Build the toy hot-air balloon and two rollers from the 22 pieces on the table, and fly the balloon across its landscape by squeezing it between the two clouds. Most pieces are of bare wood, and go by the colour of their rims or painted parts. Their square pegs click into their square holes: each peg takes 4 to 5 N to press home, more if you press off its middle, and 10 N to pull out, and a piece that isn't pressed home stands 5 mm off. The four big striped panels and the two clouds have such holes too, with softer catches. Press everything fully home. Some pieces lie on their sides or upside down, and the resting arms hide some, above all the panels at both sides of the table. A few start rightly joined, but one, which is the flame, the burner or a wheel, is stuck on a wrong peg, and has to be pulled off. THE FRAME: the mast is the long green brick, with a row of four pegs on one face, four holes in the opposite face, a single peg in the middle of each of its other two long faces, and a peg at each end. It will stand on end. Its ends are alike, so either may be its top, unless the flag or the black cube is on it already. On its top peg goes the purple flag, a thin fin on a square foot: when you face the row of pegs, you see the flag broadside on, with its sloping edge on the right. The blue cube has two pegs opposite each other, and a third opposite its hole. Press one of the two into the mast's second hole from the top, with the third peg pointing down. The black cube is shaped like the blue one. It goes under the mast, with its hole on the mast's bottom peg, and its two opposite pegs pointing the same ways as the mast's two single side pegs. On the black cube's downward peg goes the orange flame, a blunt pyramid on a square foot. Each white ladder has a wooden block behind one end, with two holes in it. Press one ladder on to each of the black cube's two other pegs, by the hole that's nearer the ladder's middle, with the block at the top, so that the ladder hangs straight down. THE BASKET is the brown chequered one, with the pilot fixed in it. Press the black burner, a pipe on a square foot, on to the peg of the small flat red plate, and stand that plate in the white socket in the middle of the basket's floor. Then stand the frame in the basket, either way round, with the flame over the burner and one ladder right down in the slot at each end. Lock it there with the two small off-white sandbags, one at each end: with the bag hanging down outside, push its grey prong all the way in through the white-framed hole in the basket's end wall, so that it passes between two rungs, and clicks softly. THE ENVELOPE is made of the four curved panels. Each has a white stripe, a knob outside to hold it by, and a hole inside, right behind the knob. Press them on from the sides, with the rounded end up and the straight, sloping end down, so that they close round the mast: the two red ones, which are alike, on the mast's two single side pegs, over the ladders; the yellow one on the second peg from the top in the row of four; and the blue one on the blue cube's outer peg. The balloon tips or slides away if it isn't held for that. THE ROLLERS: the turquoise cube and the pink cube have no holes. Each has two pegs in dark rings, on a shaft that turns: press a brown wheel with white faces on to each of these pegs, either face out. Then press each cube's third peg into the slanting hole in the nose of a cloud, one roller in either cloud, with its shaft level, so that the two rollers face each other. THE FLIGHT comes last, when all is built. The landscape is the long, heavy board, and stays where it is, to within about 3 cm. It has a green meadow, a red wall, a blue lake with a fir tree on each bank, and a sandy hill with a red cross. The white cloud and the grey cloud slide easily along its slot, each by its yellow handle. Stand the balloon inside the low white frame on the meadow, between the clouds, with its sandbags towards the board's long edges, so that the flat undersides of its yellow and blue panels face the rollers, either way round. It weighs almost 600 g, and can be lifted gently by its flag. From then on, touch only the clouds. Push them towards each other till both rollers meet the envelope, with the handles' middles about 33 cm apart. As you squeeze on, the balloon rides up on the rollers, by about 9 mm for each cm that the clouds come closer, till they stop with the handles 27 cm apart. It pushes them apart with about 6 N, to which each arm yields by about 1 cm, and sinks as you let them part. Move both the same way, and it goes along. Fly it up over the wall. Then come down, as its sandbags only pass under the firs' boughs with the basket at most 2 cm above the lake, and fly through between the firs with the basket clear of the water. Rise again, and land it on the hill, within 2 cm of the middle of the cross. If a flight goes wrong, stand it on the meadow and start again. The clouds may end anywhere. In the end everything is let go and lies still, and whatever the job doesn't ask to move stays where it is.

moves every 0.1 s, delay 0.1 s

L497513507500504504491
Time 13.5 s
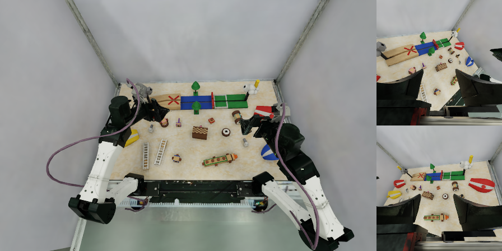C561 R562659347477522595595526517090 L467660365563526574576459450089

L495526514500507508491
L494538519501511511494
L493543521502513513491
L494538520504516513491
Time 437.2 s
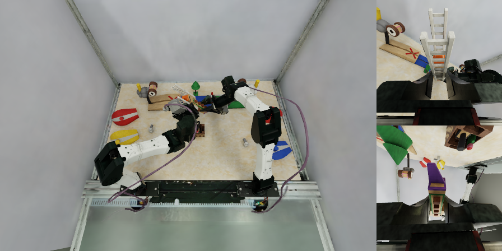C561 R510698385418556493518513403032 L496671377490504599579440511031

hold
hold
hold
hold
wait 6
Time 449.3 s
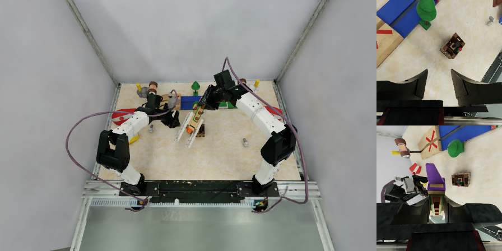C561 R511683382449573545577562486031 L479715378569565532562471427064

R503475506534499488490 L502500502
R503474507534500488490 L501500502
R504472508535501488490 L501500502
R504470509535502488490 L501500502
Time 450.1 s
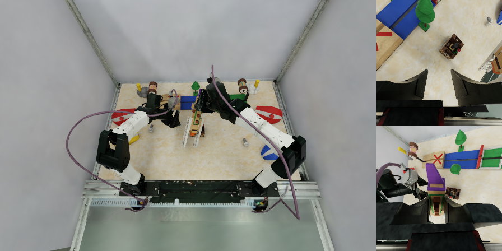C561 R508677379459556572590539520031 L479715377569565531561471426064

R508461509536511490490 L500499502
R509458509535513490490 L500499502
R510457508535515490490 L500499502
R512456507534517491490 L499499502
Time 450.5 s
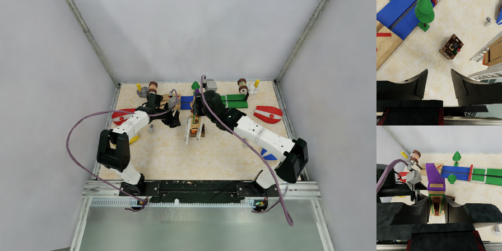C561 R505672378467541585594521527031 L480715378570565531560470426064

R514455505533519491490 L499499502
R515456502531522491490 L499499502
R516456500529524492490 L499499502
R517474501525525494490
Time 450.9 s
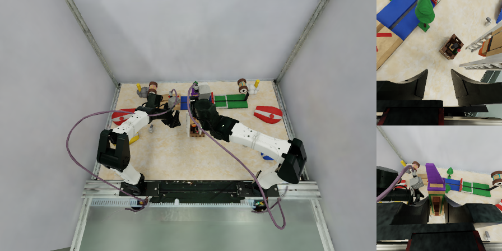C561 R503663377478521595597503522031 L480715378570565531560470426064

R518495503519524495490
R519509505513521496490
R519512504508516497490
R517506501507512501490
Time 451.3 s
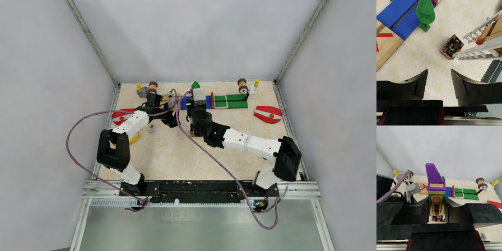C561 R504665378492510599599493509031 L479715378570565531561471426064

R515501499506509503490
R513503498504508503490
R512506498503507502490
R511509498502506502490
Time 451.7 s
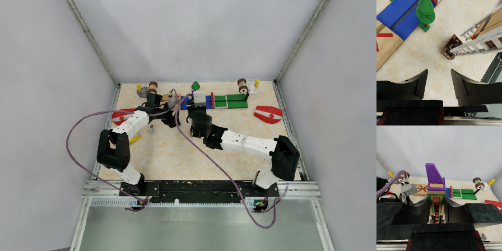C561 R505666378494506600600494506031 L479715378570565531561471426064

R510512498502506501490
R510511498502506501490
R510507498502506501490
R510504498502506501490
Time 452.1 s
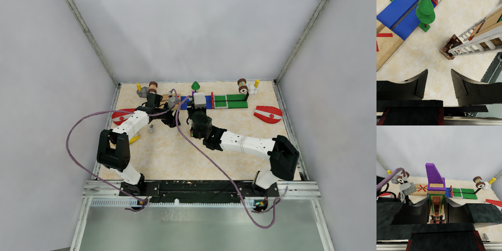C561 R505668378494506600600494506032 L479715378570565531561471426064

R510502498502506501490
R510502498502506501490
R510503498501506501490
R510503498501505501490
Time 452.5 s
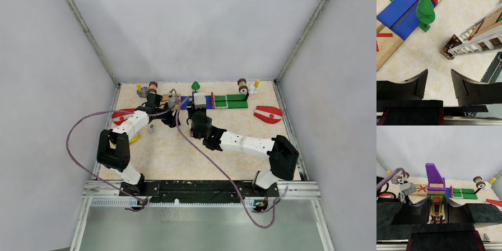C561 R505668378495505600600495506032 L479715378570565531561471426064

R510503498501505501490
R510503498501505501490
R510504498501505501490
R510504498501505501490
R510504498501505501490
R510504498501505501490
R510504498501505501490
R509502498501505500490
R507499498501504501490
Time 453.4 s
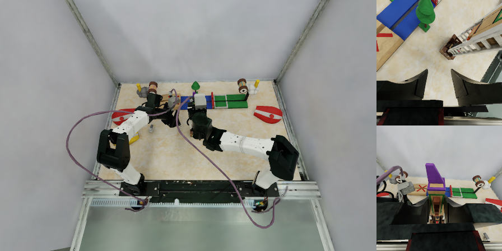C561 R507670378497506600600494503032 L479715378570565531561471426064

R504496499501503501490
R502497499
R501497498
R501497498
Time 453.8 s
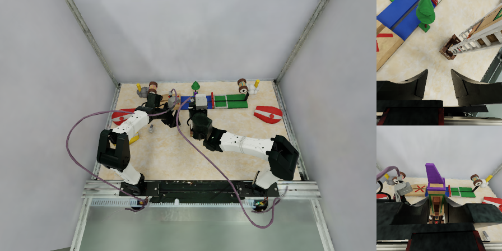C561 R508669378499505600600495501032 L479715378570565531561471426064

R500497498
R500497499
R500497499
R500497499
R500497499
R500497498
R500497499
R500498499
R500498499
R500497499
R500500498
R499503498500500501490
R499504498
R499506498
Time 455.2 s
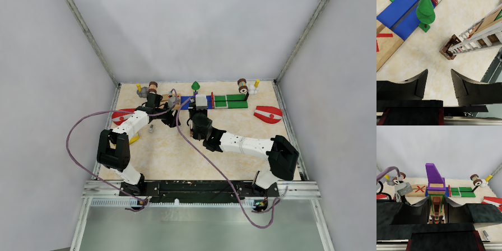C561 R507669377500505600600495501032 L479715378570565531561471426064

R500507499
R499506499
R499506499
R499506500
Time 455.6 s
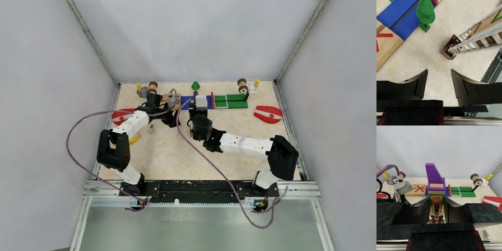C561 R508670377500505600600496500032 L479715378570565531561471426064

R499507500
R499508500
R499508500
R499508500
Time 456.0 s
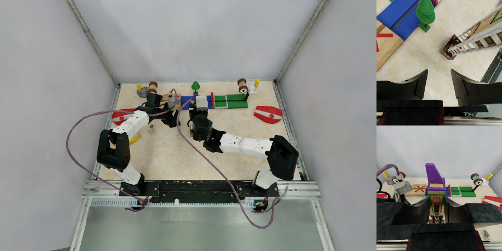C561 R508671377500504600600496500032 L479715378570565531561471426064

R498509500
R498508500
R498508500
R499508500
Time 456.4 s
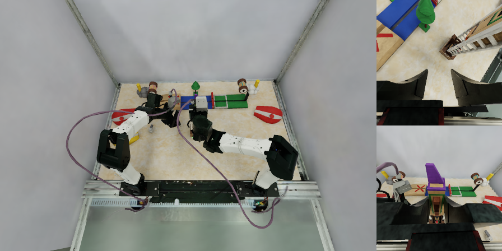C561 R508672377500504600600496500032 L479715378570565531561471426064

R499507500
R499506500
R499506500
R499505500
